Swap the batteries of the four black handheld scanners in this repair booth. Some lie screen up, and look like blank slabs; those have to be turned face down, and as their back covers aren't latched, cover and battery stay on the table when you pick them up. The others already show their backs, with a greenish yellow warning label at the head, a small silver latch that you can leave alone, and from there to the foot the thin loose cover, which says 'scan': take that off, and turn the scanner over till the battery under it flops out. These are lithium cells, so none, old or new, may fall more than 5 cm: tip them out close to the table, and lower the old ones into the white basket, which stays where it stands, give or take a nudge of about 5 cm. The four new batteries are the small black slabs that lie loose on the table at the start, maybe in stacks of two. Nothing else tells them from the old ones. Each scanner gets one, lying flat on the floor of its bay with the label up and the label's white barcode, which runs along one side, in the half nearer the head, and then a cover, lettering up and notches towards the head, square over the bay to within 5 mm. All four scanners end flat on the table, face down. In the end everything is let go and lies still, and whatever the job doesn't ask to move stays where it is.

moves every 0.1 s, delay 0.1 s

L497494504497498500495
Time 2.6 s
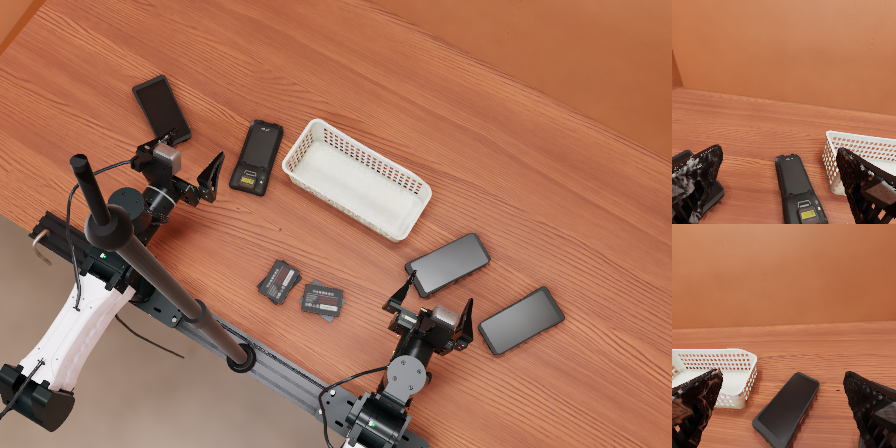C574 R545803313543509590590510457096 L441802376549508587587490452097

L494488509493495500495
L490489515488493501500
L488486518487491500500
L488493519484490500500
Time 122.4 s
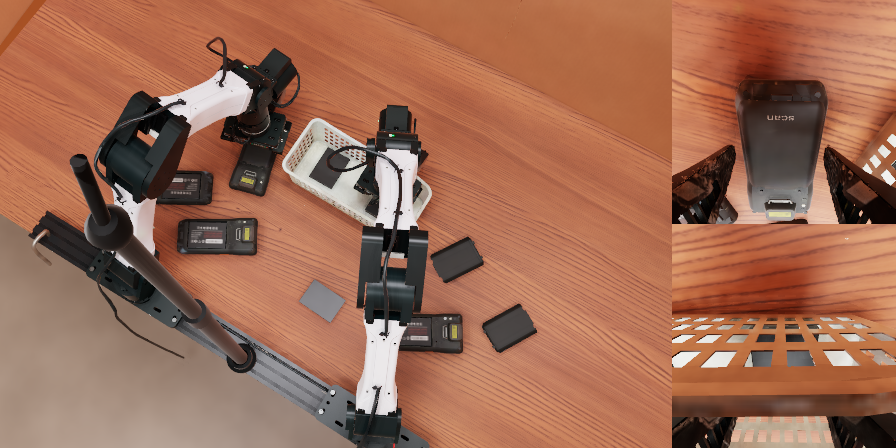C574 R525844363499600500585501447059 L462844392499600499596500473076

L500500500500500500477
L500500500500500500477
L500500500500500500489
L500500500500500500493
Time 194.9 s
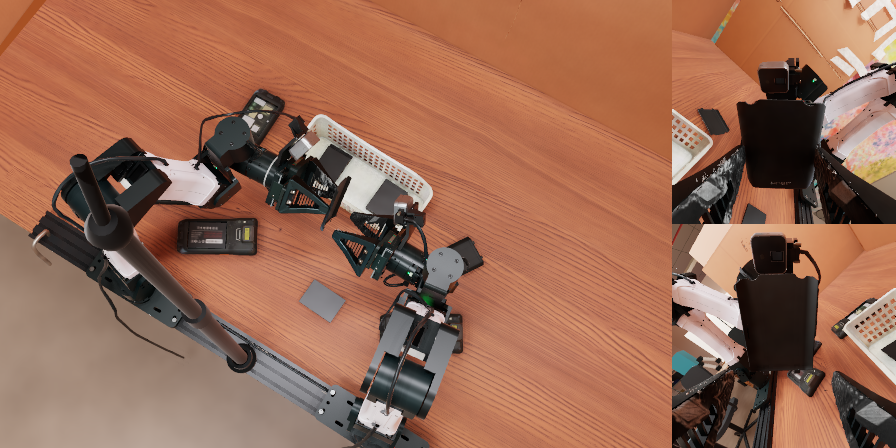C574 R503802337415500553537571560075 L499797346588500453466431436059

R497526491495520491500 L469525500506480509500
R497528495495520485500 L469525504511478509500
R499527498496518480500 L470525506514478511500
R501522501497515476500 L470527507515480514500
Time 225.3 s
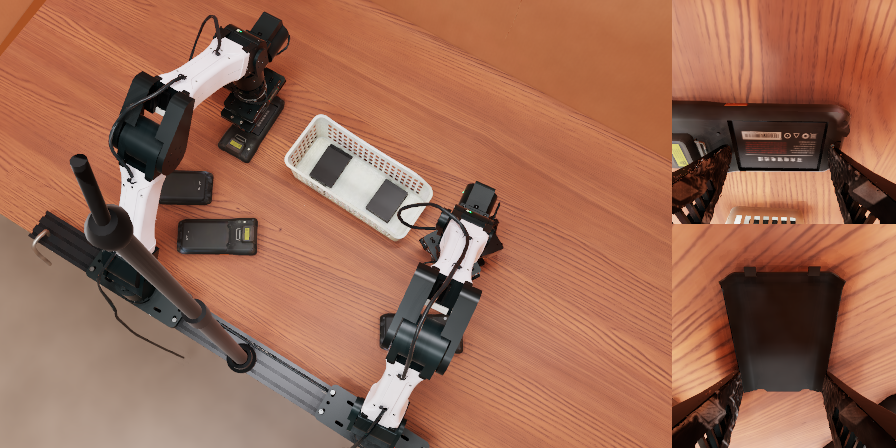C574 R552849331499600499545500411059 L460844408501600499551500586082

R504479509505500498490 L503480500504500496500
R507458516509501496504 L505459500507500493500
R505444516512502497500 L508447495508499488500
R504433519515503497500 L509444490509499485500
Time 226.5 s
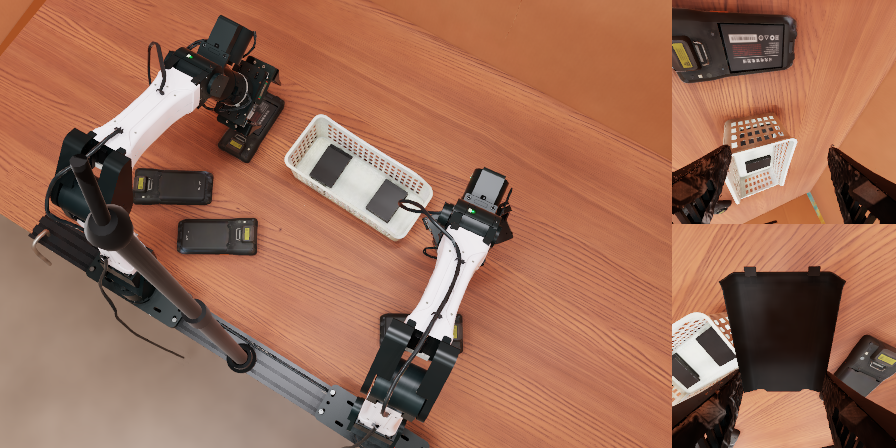C574 R549818334498598517536517408059 L469815399546587519543459581082

R480467503521509510500 L517496470503506475500
R478479504523509512500 L517498469502507476500
R476486505523508514500 L517497468502509476500
R474487504522507515500 L517497468503511477500
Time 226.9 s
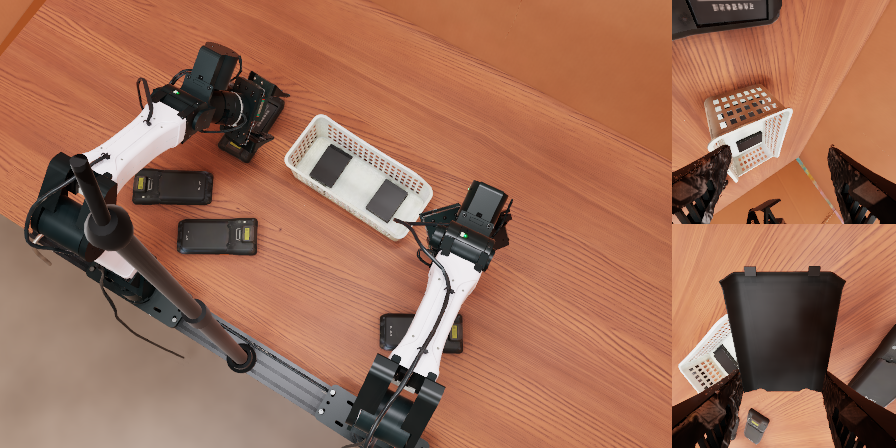C574 R545811336494592538526539412059 L475814393567570523535442574082

R473486505522505516500 L517497466503513478500
R473485505523504516500 L517497466503514478500
R473485505523503517500 L516502465501515480500
R472486503522501518500 L516509464499517482500
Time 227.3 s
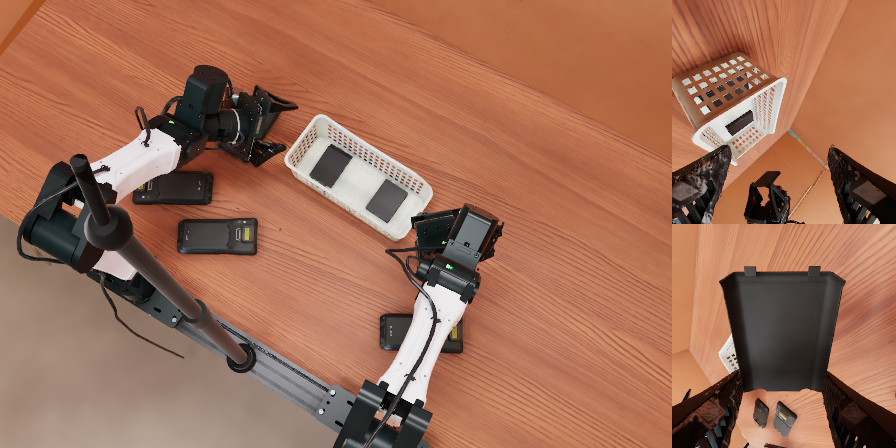C574 R538811339486579559515561422059 L480813387584550521527428564082

R471486503521499519500 L516508463500518483500
R470486503521497519500 L516510462500520484500
R470486503521494519500 L515506461500521485500
R469486502520492519500 L514503462501522486500
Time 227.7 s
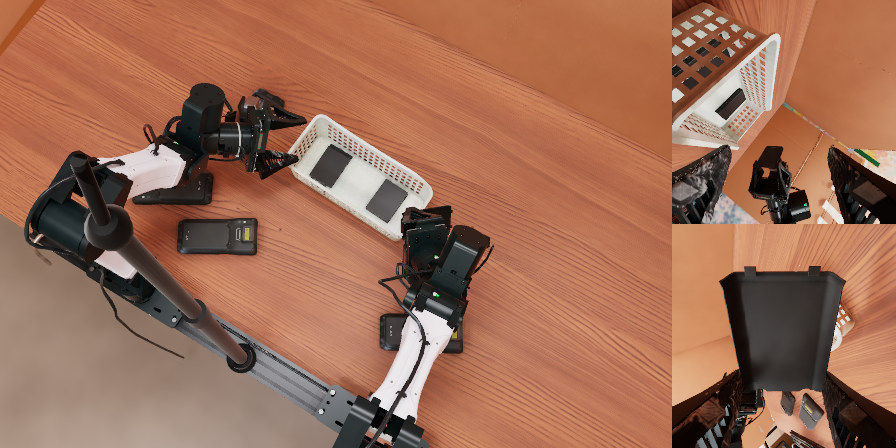C574 R532811342476560577503579439059 L485813380595530510520417552082

R468490501517489520500 L515496463502523486500
R467494500515487520500 L514492464503523487500
R466496500513484519500 L514489465504524488500
R466499498511482519500 L514487467505524489500
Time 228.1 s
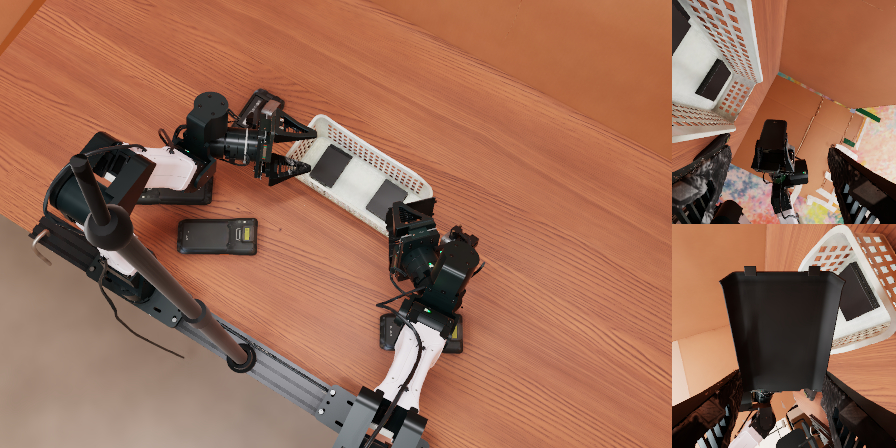C574 R525809345463537585495591459059 L490810373599513492515409540082

R464496498510479517500 L514487469506524489500
R463496498509477516500 L515484471508524489500
R464492500510475513500 L512487473507523492500
R467489502509474511500 L510489475506521494500
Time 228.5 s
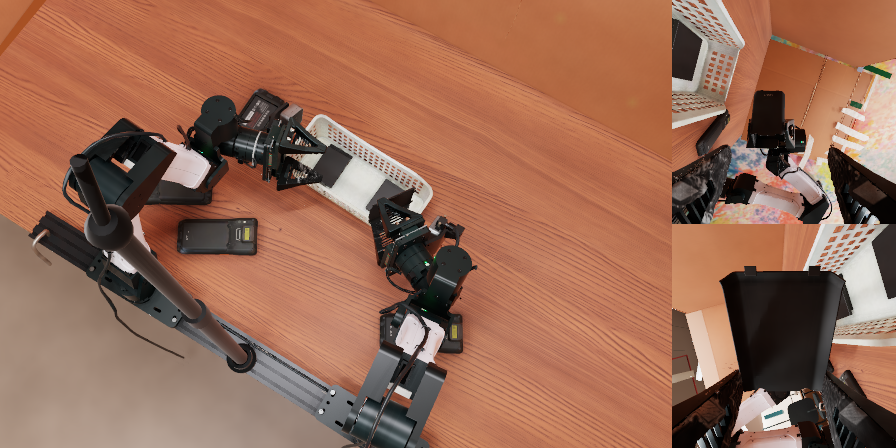C574 R517809347445516582488596473059 L495806366596502471511405528082

R470488500506476509500 L509491479505517495500
R475484501506478507500 L509495482503513497500
R480480501506481504500 L509498486501510499500
R483483501504483503500 L509498489500508499500
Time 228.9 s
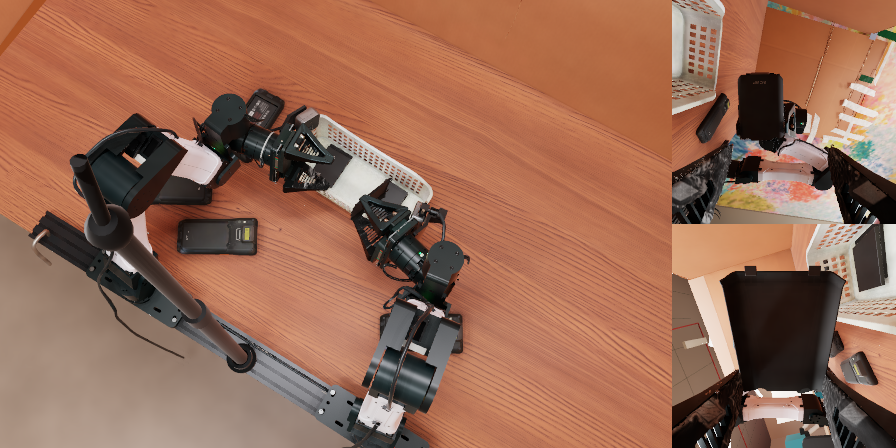C574 R510808348429505570485596477059 L498803361590500457510403521082

R485483501504485501500 L509498491500506499500
R487483501505487500500 L509499491500505500500
R489484501505489500500 L507501490499505501500
R491486501505490499500 L505503490499504501500
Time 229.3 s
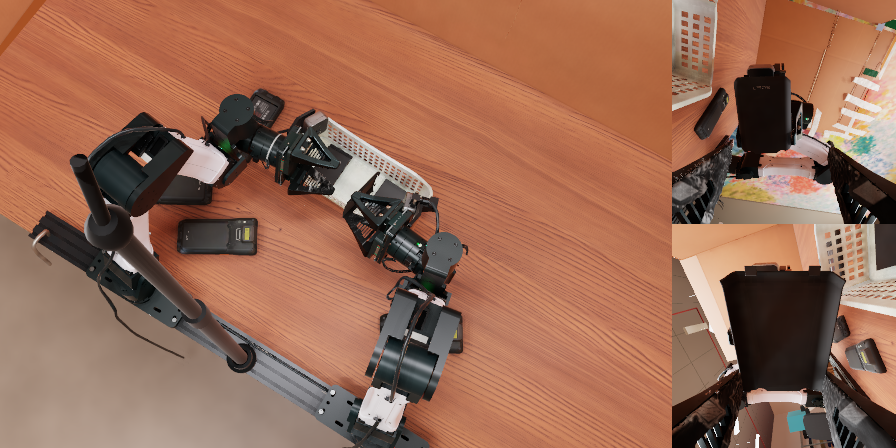C574 R506806348421502561484596477059 L500804359588500453511403522082

R492487502504491499500 L503504490499504500500
R493488502505493499490 L502504491500503500500
R493492499503493499490 L502504493
R492494497501493500504 L501503493
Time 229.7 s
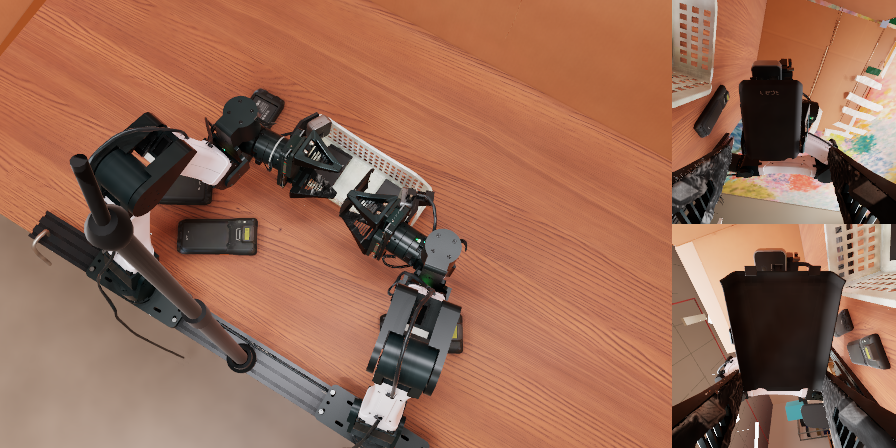C574 R505804348418500557485596478059 L501804358588500452512403522082

R492494497502493500500 L501502494
R493493498503494499500 L501502494
R495494499502496499500 L501502494
R496493500503496499500 L500502495
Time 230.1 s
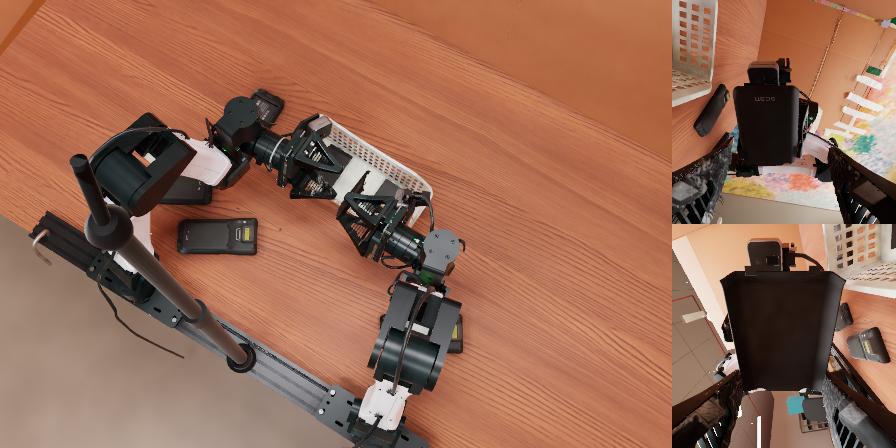C574 R503805347416500554485596476059 L501804357587500451512403522082

R496491501504497498500 L500502497
R496492501503497499500 L500502498
R496492501504497498500 L500502498
R498490501505497498500
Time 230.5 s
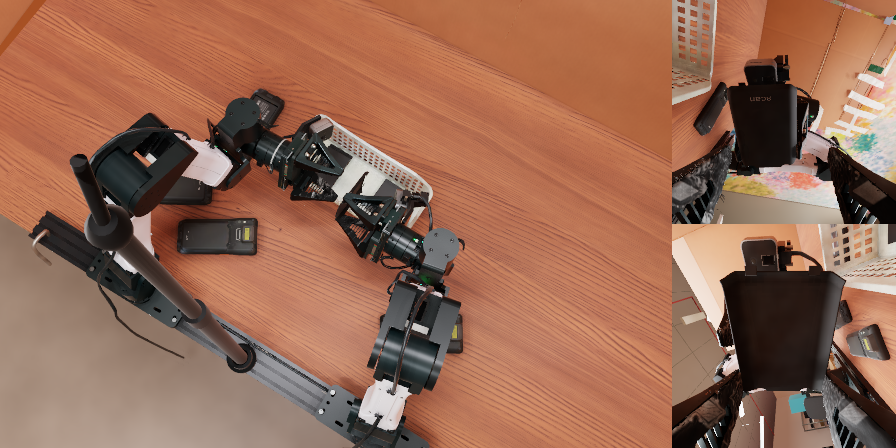C574 R503805347415500553484595474059 L501805356587500450512403522082

R499492501504498498500
R499494500503499499500
R499495500503500499500
R500495500
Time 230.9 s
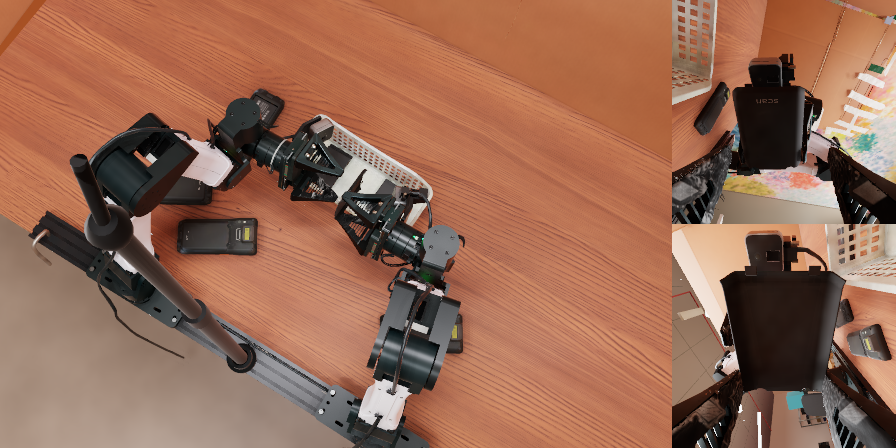C574 R502804348414500551486596476059 L501805356587500450512403522082

R500497500
R500497500
hold
hold
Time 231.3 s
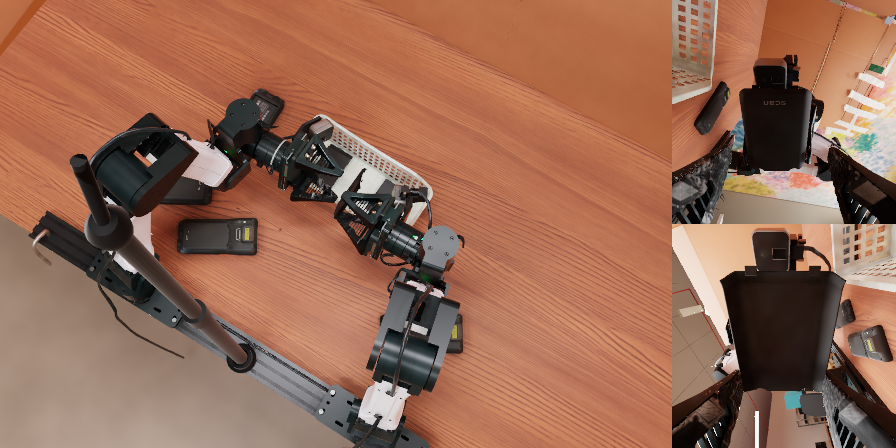C574 R502803348414500551486596478059 L501805356587500450512403522082

hold
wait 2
L505497501501500499500
L510494501502500498500
L511493502502500498500
